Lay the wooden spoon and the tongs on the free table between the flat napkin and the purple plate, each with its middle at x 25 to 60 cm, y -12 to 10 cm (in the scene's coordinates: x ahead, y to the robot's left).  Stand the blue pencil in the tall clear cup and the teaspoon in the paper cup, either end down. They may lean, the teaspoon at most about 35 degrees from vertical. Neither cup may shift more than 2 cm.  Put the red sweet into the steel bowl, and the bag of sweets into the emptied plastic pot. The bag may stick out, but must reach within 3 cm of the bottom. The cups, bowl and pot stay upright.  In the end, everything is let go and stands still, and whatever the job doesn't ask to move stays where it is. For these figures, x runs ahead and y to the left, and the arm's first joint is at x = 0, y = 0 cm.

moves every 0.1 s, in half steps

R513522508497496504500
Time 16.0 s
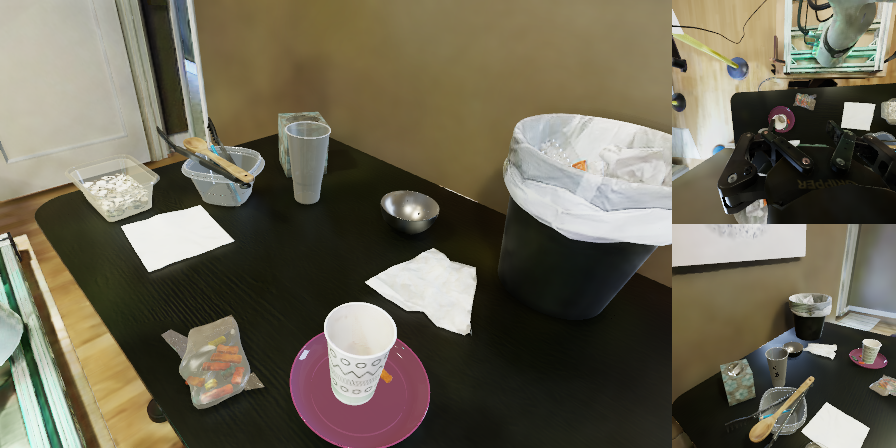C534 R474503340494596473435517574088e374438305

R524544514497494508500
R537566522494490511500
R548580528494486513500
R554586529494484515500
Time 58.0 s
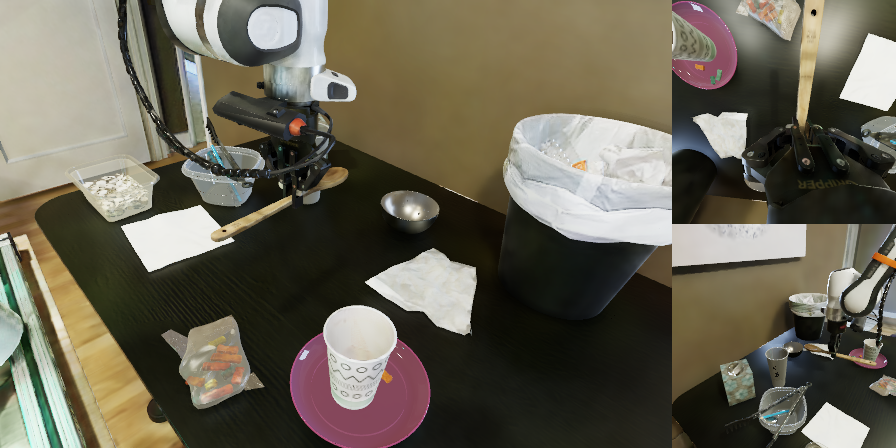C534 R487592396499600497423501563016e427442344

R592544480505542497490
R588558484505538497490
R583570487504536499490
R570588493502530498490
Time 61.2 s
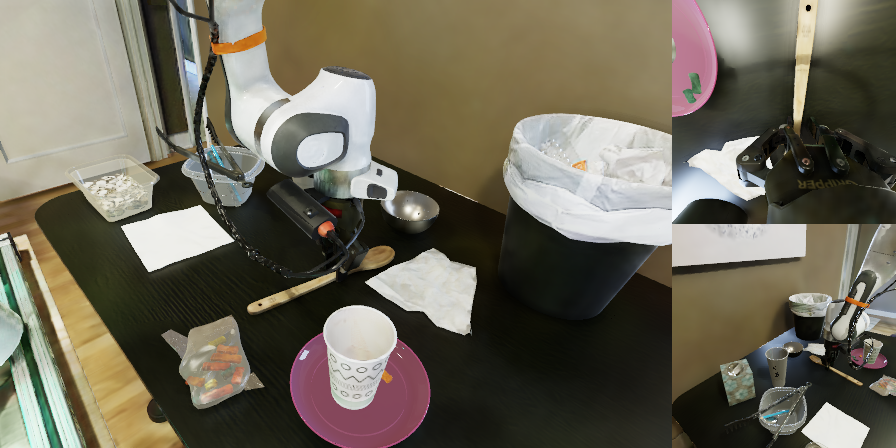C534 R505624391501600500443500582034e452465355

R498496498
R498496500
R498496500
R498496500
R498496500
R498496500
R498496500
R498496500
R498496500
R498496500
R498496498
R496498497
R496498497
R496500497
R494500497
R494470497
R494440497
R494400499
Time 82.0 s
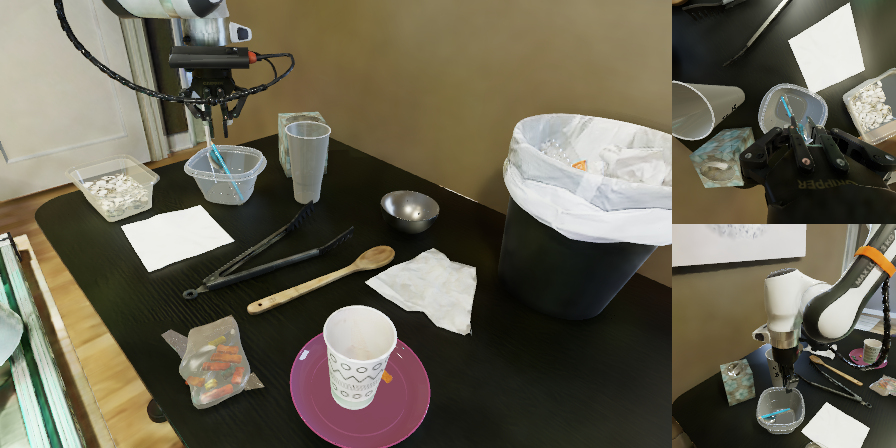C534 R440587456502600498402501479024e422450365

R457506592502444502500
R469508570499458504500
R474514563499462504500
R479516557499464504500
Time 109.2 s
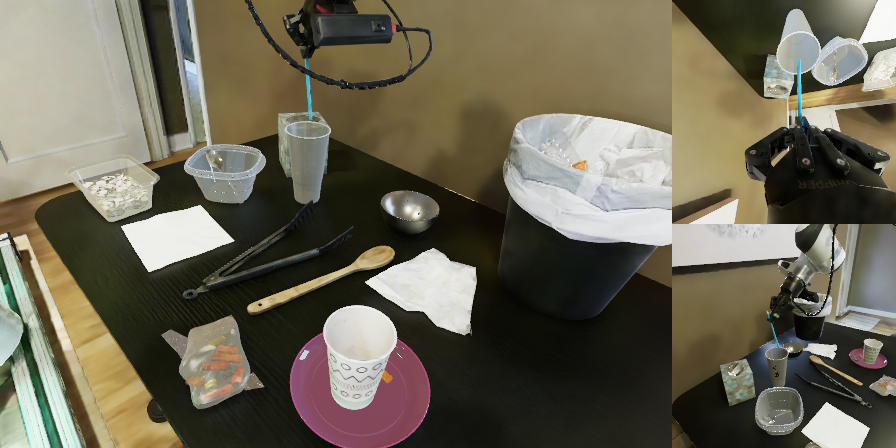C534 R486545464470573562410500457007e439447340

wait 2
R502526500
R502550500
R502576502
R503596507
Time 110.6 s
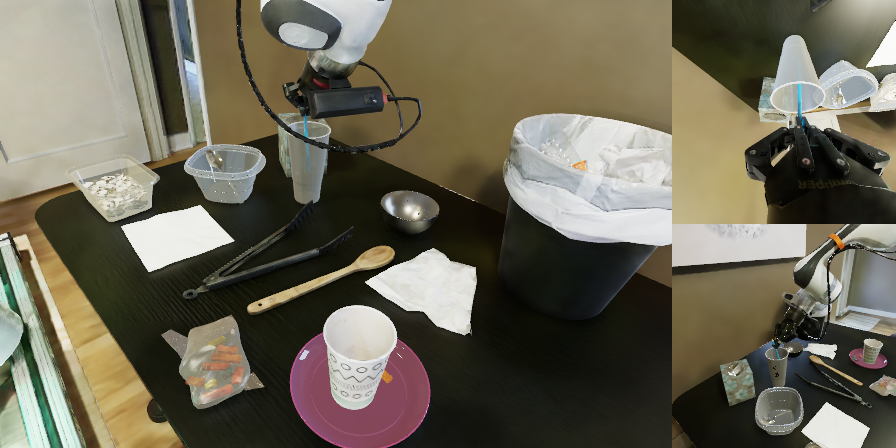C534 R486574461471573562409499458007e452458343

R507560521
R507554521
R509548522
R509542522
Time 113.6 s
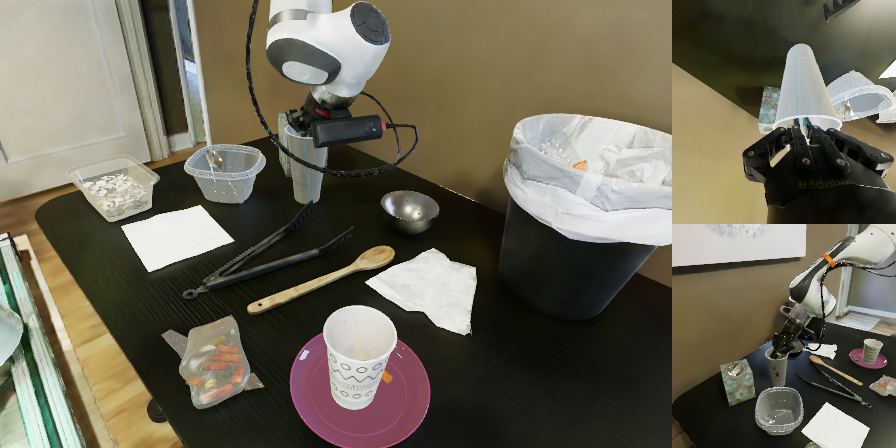C534 R487587464470573562410500457014e459468346

R495498495
R494498497
R494498497
hold
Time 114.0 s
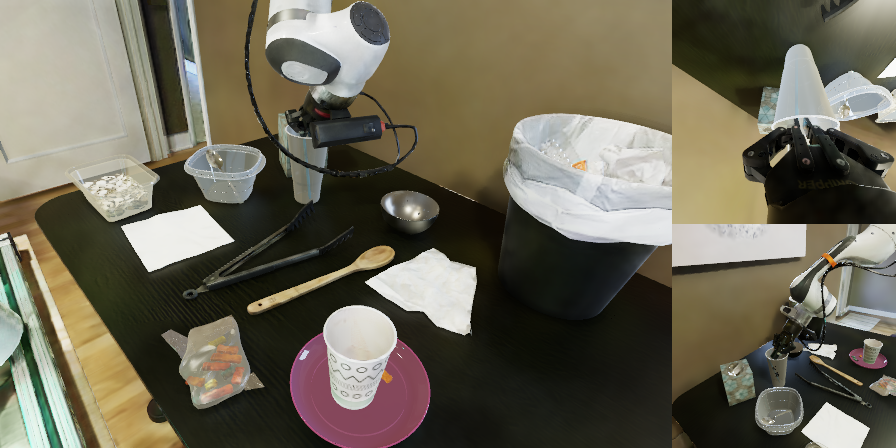C534 R486587463470573562410500457014e459467346

hold
hold
hold
R506478489
R512456478
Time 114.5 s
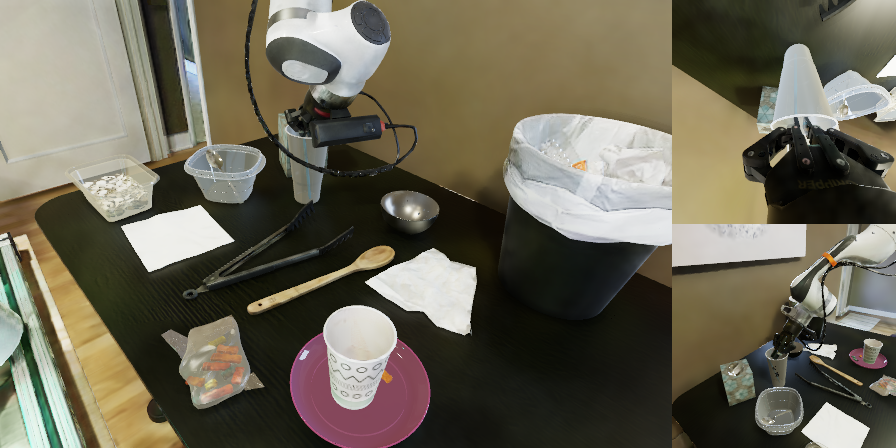C534 R486586463469572562410499457014e458466345

R518430464
R519412455498500498500
R496410463491500494500
R470416475483498491500
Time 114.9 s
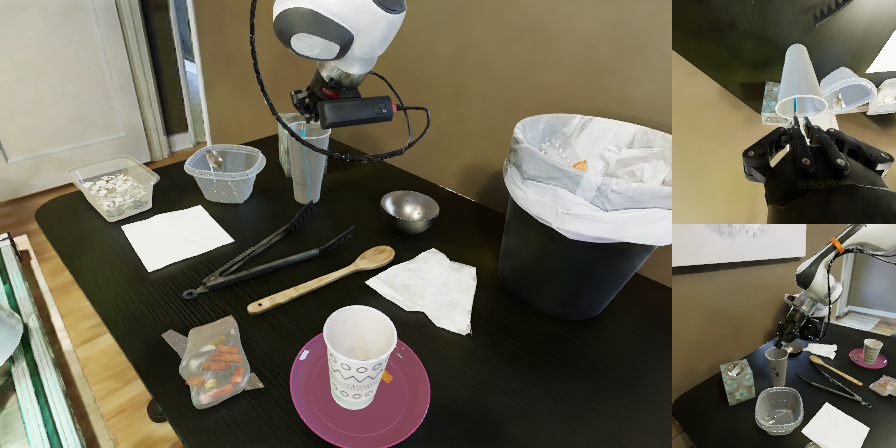C534 R489574458469573561410499457014e453459341

R438442498478494486500
R419464515474492484500
R413482526473492481500
R418492529471492481500
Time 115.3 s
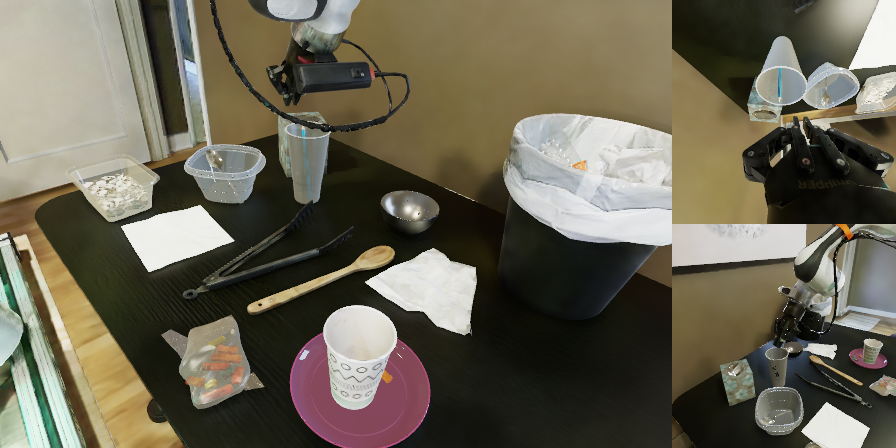C534 R476568460471581551412498453014e442451344

R426496531473494479500
R432498530473494479500
R431502527475494480533
R431506525475492480533
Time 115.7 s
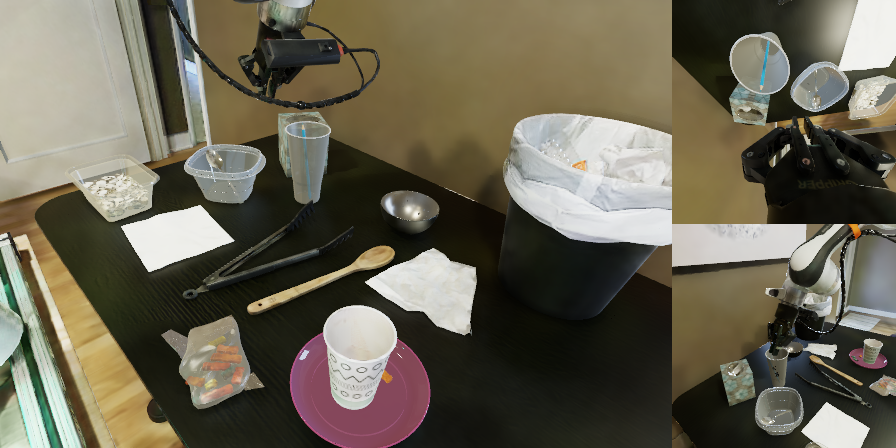C534 R464568464476589538414498449022e434448351

R428514519475492480530
R425520514475492480520
R426528508475492480510
R426534504477492482500
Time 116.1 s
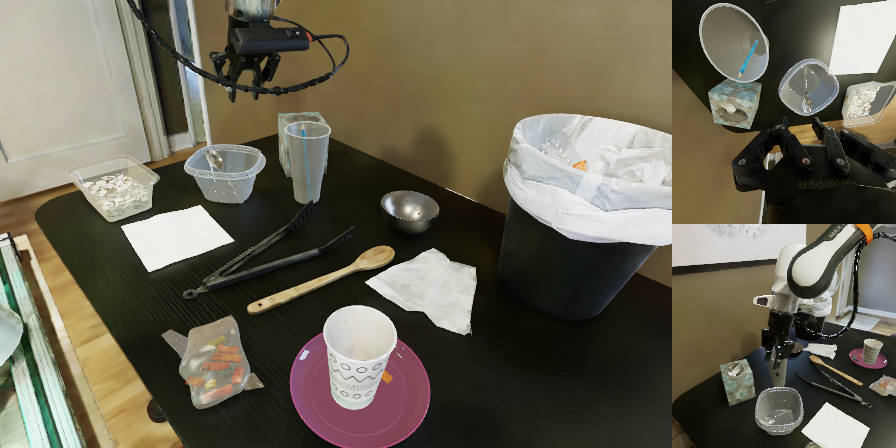C534 R451571466483596524416499446047e427447356

R429542503477492482500
R433548503477492480500
R440558511475490480500
R442566519477490480500
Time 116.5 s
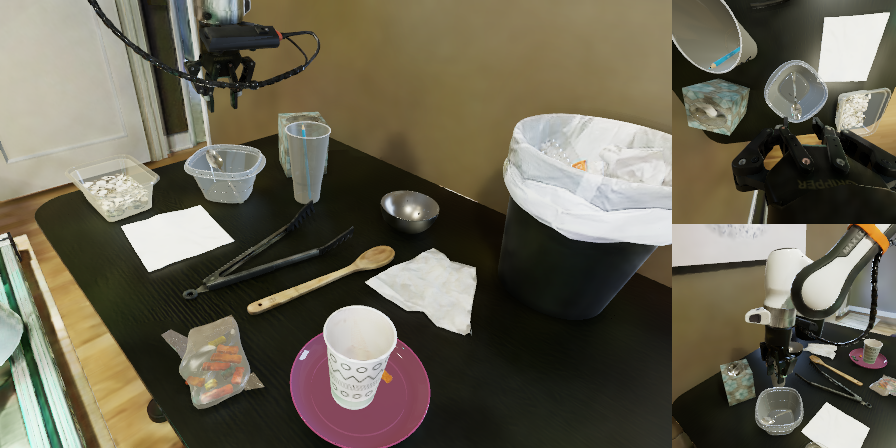C534 R441576464492599511418499443047e423448360

R461554526484492487500
R474558536485494490500
R487558542487494490500
R491560545487494490500
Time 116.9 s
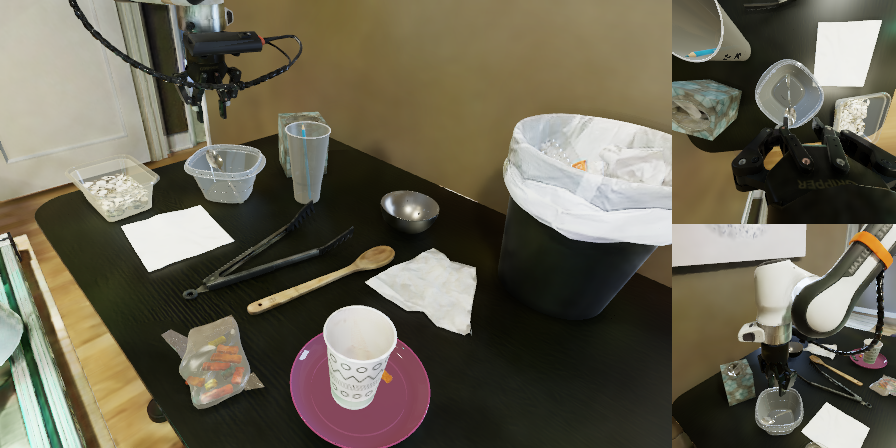C534 R436582464498600502419500441047e421451366

R489554545491494492500
R489550545491494494500
R493544541493494495500
R496540540493494495500
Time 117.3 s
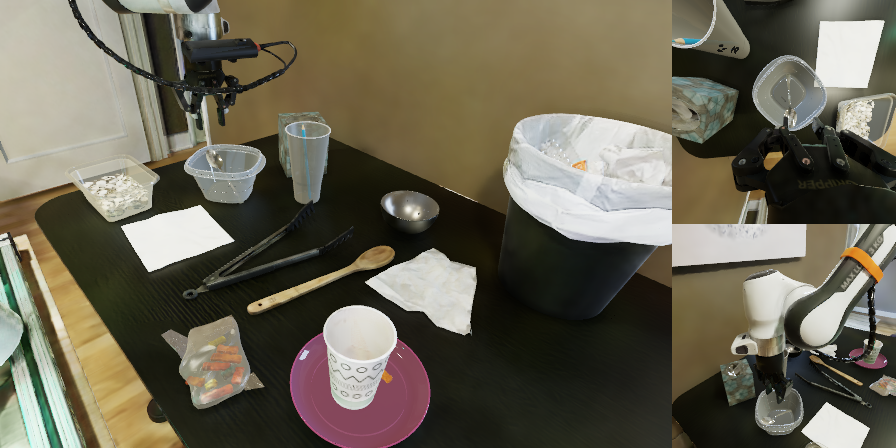C534 R434587466501600497420499440047e421454371

R496538538495494495500
R496538538495496495500
R494538538495496495500
R494540538495496495500
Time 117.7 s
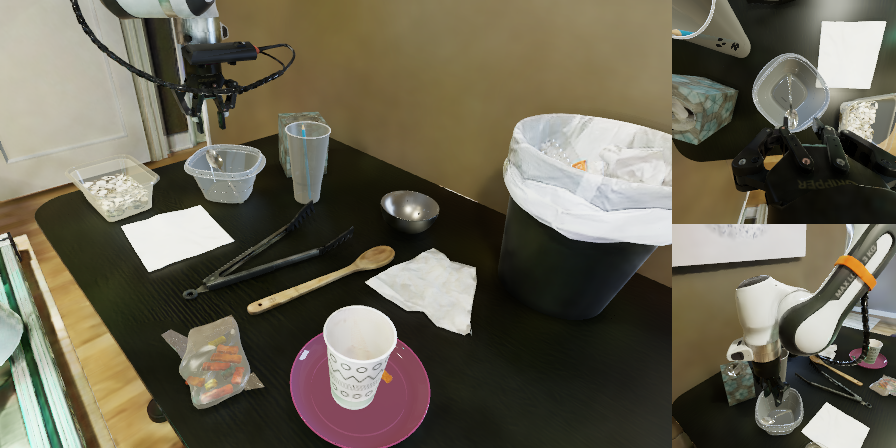C534 R434589467503600495421499439047e421456373

R495534534497496495500
R495530532
R498526528
R498522526
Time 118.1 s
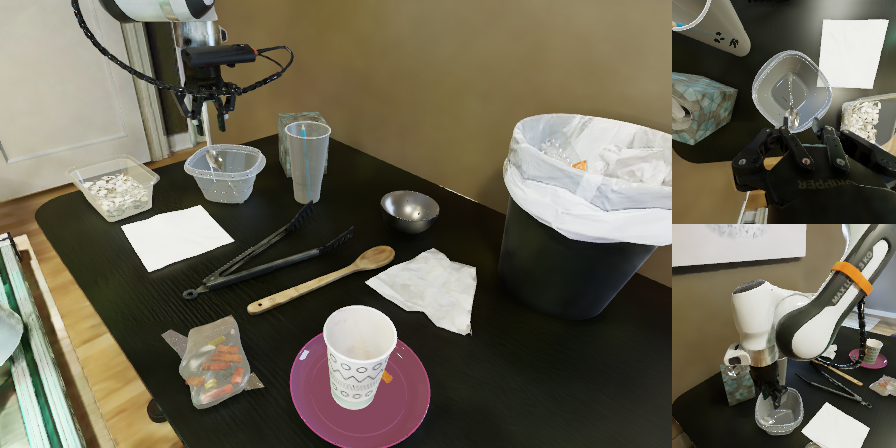C534 R433591468504600493421499439047e420458375

R498520526
R498520526
R497518522
R497516516
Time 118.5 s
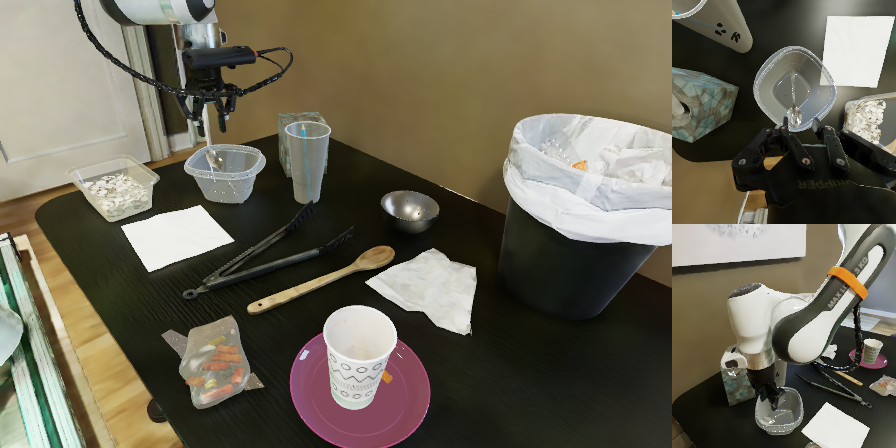C534 R433592470505600493421500438047e420460377

R500510510
R501502504
R502496500
R501494496
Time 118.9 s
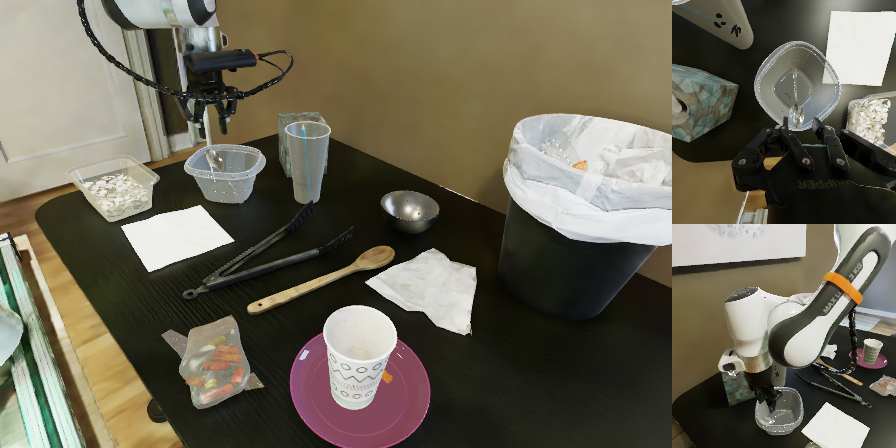C534 R433594472505600493422500438047e421462379

R501494496
R499496494
R499496494
R499496494
R499496494
R499496494
R499496494
R499516494
R499538496500498500500
R499556496
R498568502
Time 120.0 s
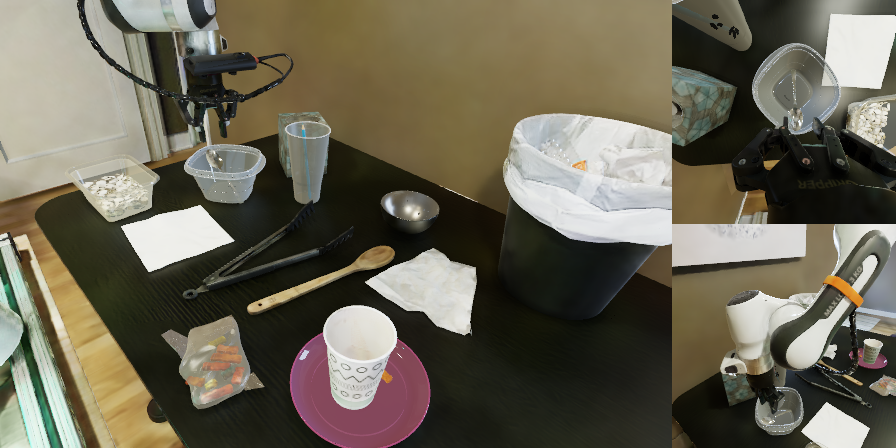C534 R433597470505600492422499437047e421463379

R499570508504498501500
R498556512
R498548514
R497542516
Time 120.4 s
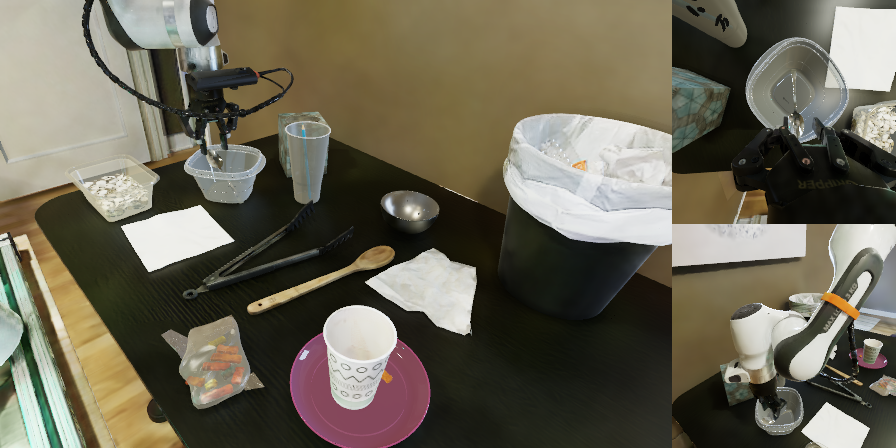C534 R433603470505600491423498437047e422466381

R497538518
R497538518
R497532518
R499532518
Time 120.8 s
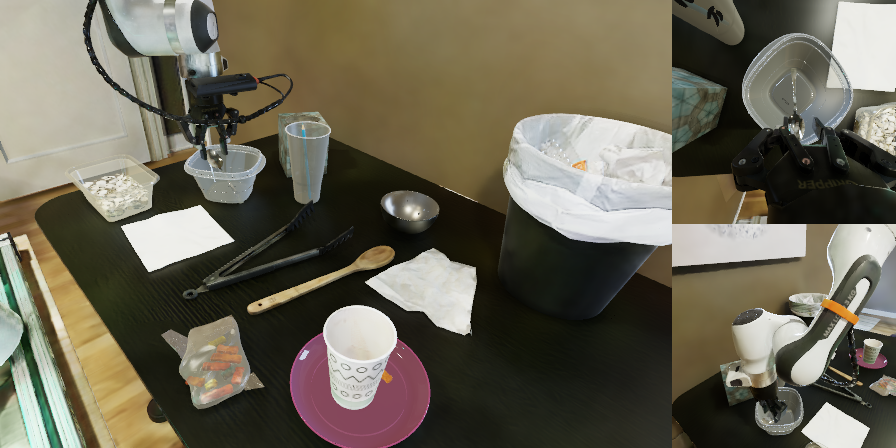C534 R433606469505600491423499436047e422467382

R499532516
R499534516
R499532516
R497526518
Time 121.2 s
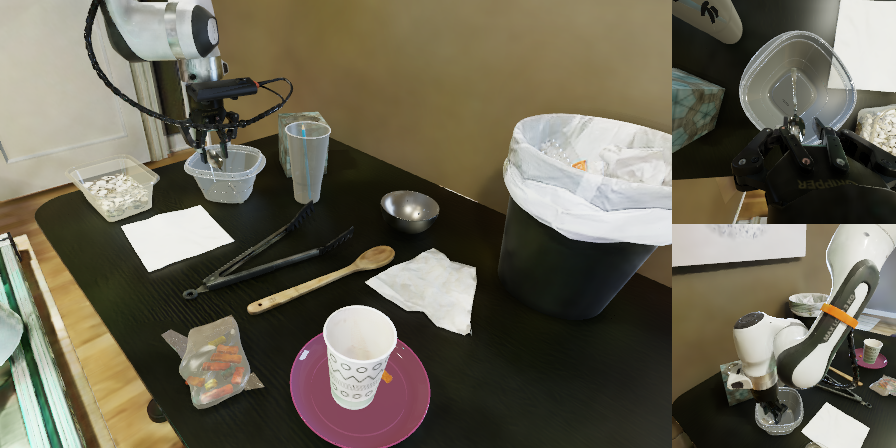C534 R433608469505600491423499436047e422468383

R499522518
R499518518
R499518518
R499518518
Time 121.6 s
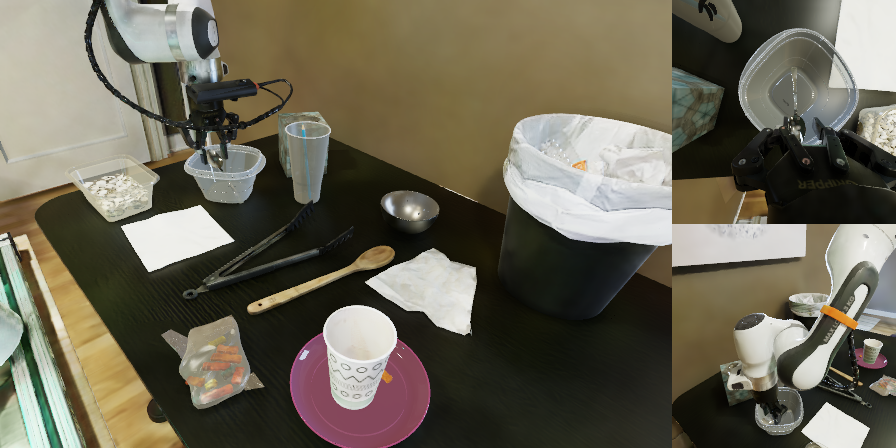C534 R433609469505600492423499436047e422468383

R499516516
R500512512
R500506510
R501502506
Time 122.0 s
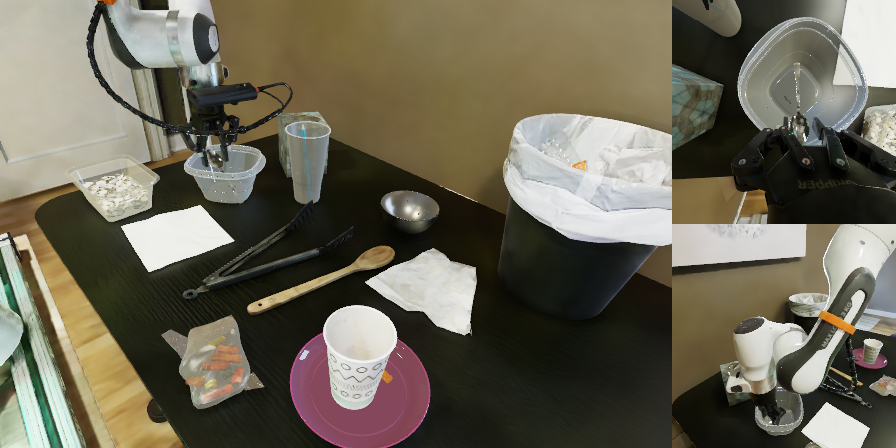C534 R433611471505600493423500437047e423470384

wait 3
R501498496
R501498496
R501498496
R501498496
R501498496
R501498496
R501498496
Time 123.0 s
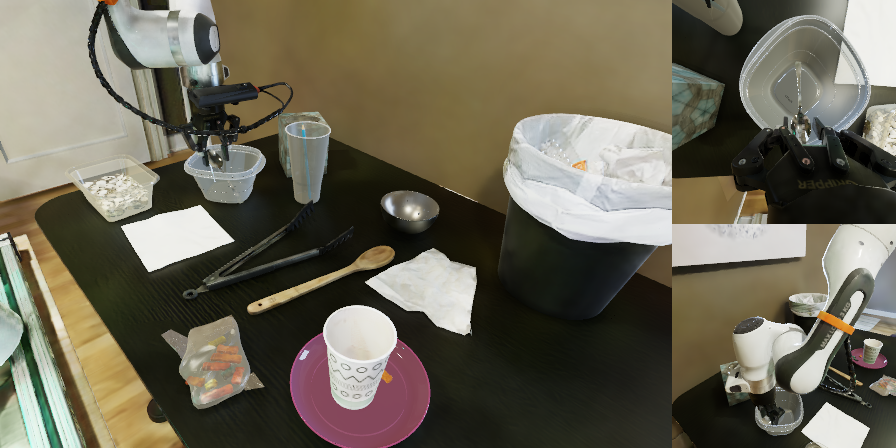C534 R433611472505600494423500437047e423470385

R499498496500500502460
R499498496500500502460
R499498496500500502460
R499498496500500502464
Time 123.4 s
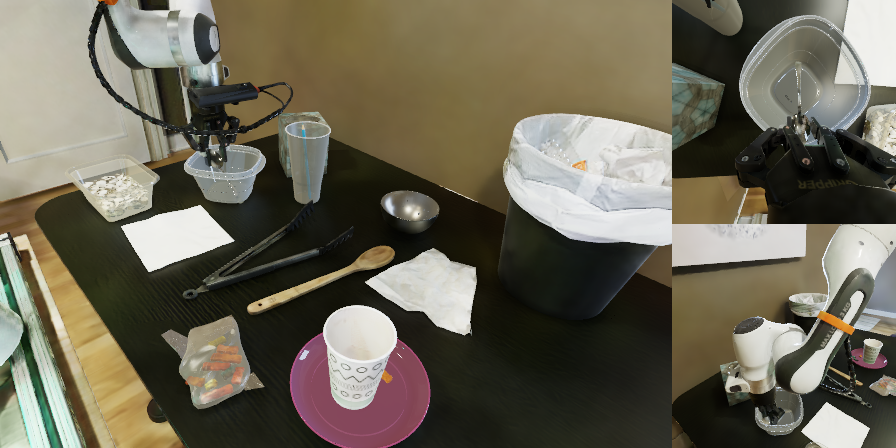C534 R433611472505600494423500437036e423470385

R499498496500500502464
R499498496500500502464
R499498496
R499498496
R499498496
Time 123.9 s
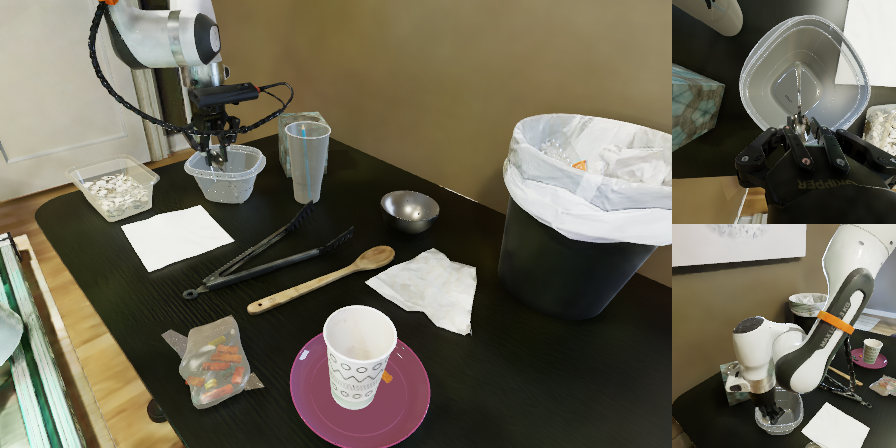C534 R433611471505600494422500437036e423470385

R496498497
R496484497
R496468497
R496440497
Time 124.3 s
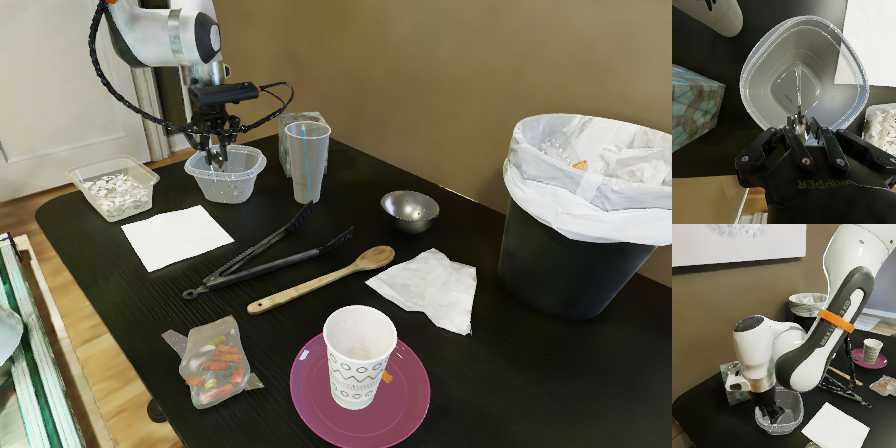C534 R433610472504600494422500437036e423469384

R497416495
R499398496
R497390493
R497388491
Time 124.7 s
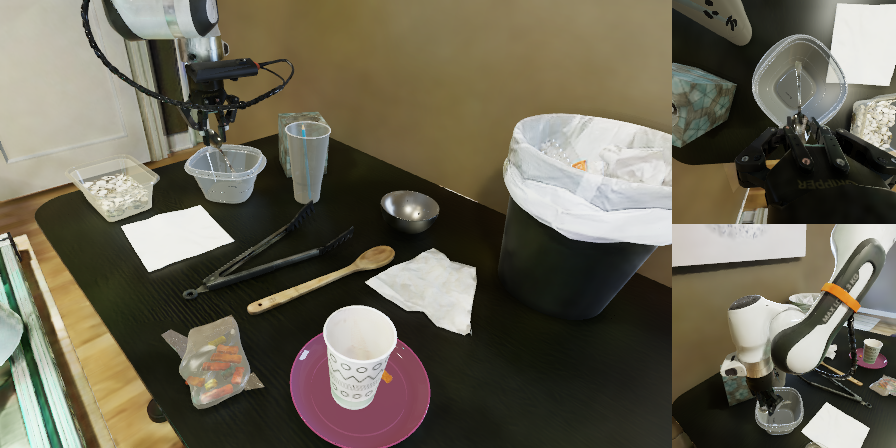C534 R433597472504600494422500437036e422463379

R498390489
R498400489
R498412489
R497442491
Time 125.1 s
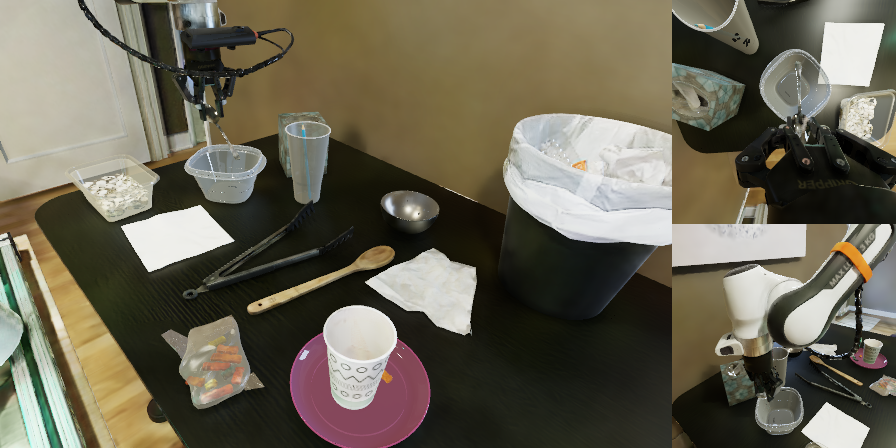C534 R434582472505600494422500437036e420456374

R497468493
R497488493
R497496495
R496498497
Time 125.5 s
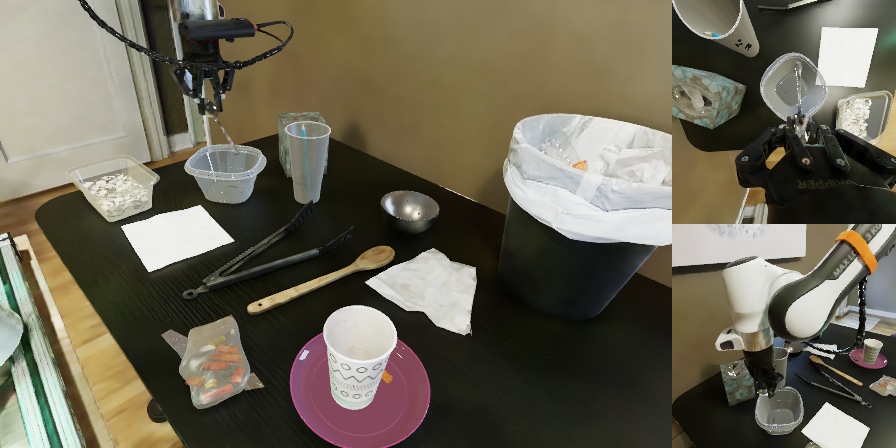C534 R434580471505600494422500437036e419455372

R496496499
R498494502
R498494502
R500494502
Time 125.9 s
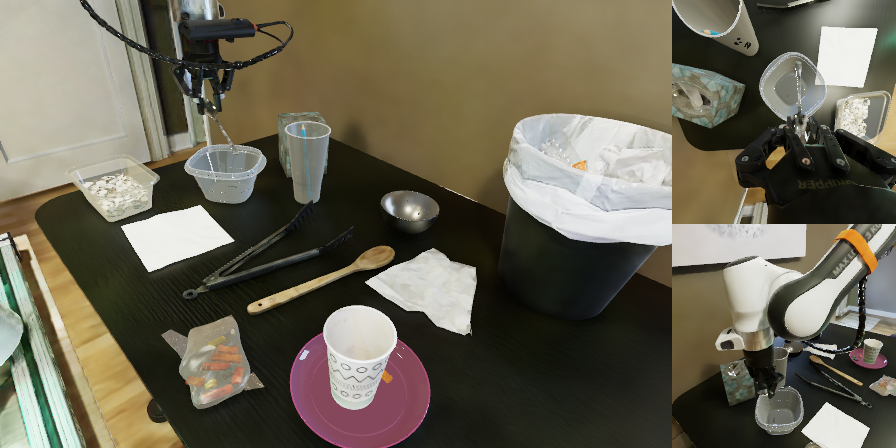C534 R433580471504600494423499437036e419455372

hold
hold
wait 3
R511496480502500500490
R523492457504500503490
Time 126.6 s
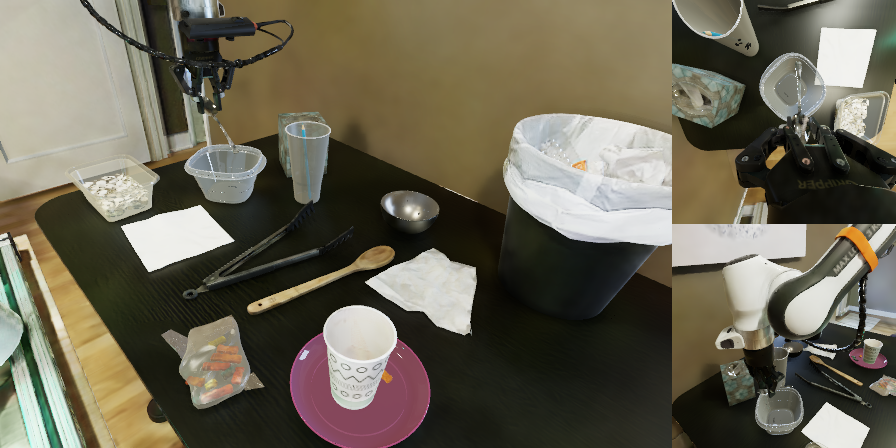C534 R434579470504600494423499437036e419454371

R537486433507500505490
R546482418511502506490
R547480410513502506490
R544478406513502506490
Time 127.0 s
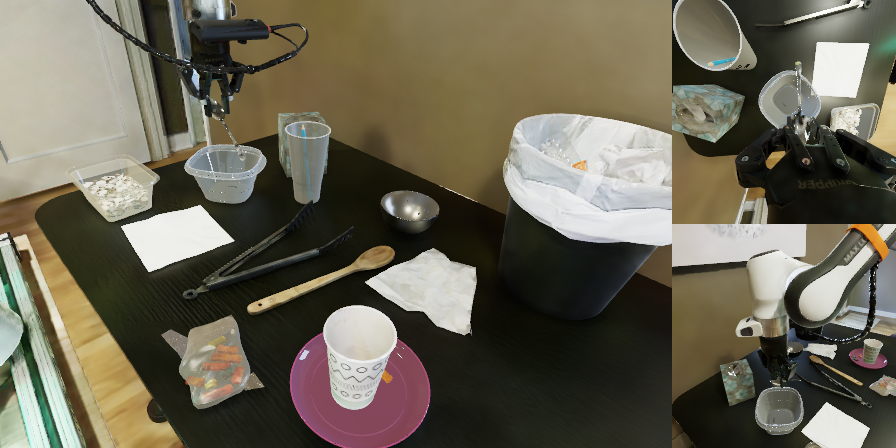C534 R441577460499600496422497437036e420449363

R540478405515500505490
R537476407515500505490
R539476409515500505490
R539476409514500502490
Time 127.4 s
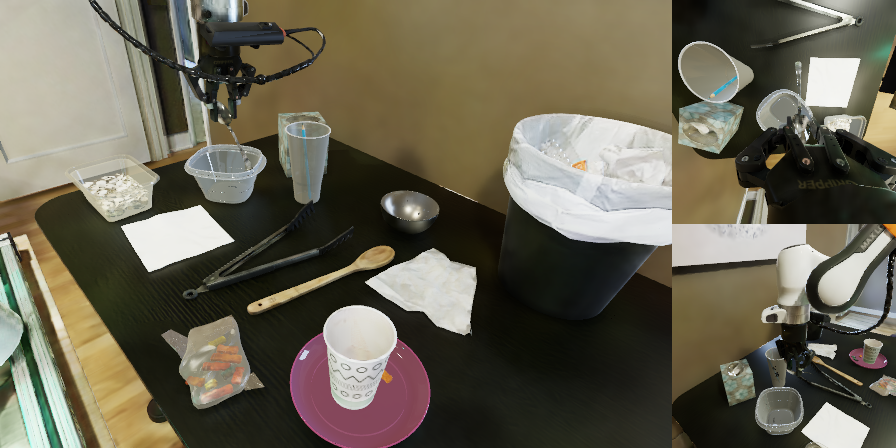C534 R446575448495600501422497438036e418443354

R541476411514500502490
R543476412514502502490
R542478414516502503490
R544478414516502503490
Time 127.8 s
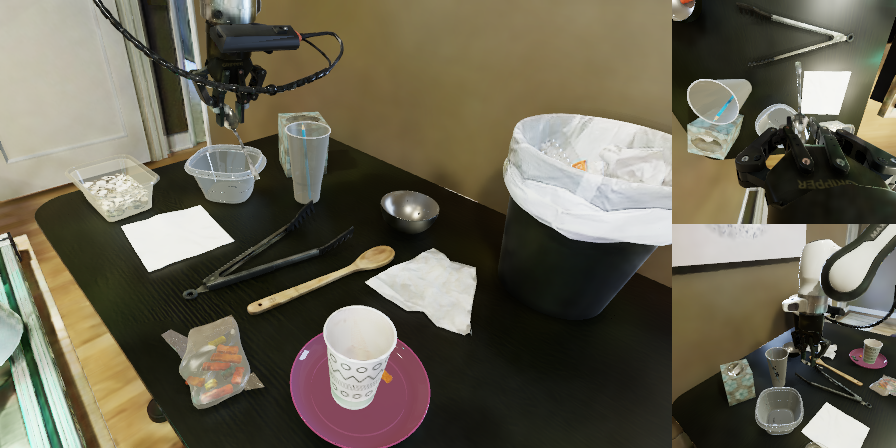C534 R453572434490599507421496438036e414438345

R546478414514500500490
R548478413514500500490
R548478413514502500490
R548478413512502500490
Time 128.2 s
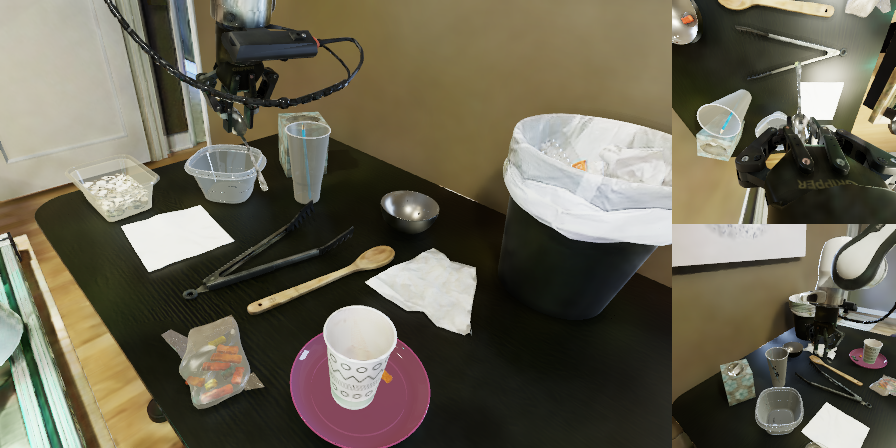C534 R459570423487598512421497438036e409436339

R548478413512502502490
R548478413512500502490
R547480412512500504490
R547480412512500504490
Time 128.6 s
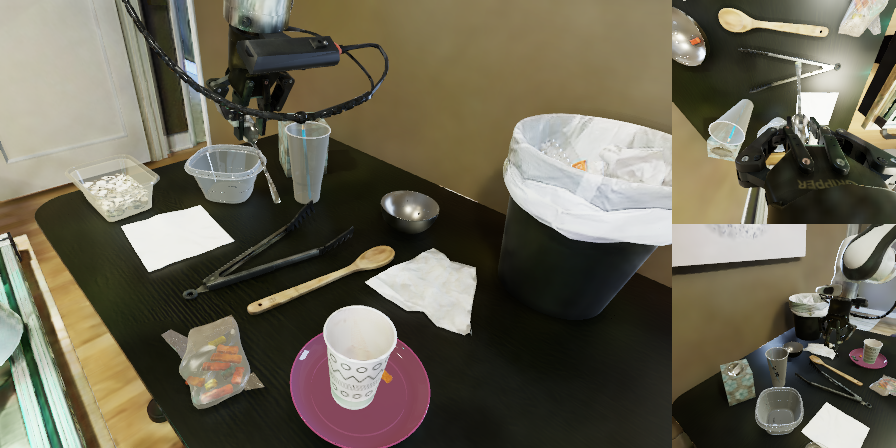C534 R467567409484597518421499439036e406434333

R545482412509502506490
R545482412509502506490
R545482412509502506490
R544484414511502506490
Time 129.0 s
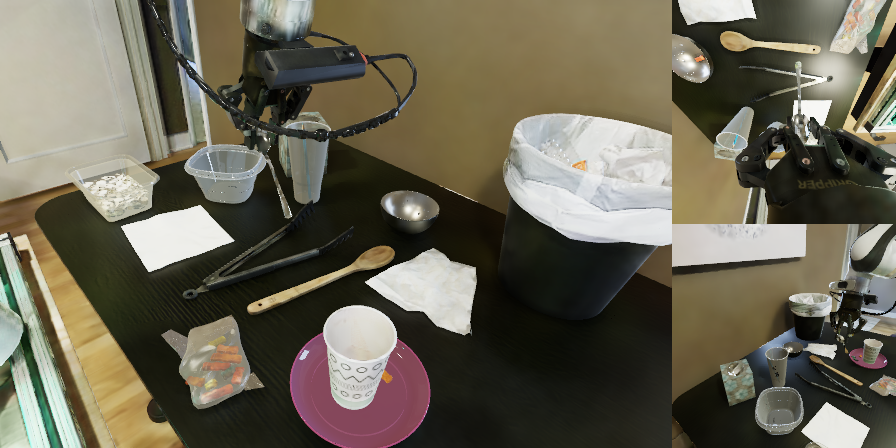C534 R474565396481595523420498440036e404434329

R544484414511502506490
R544486414511500506490
R546488414511500506490
R548488415511502506490
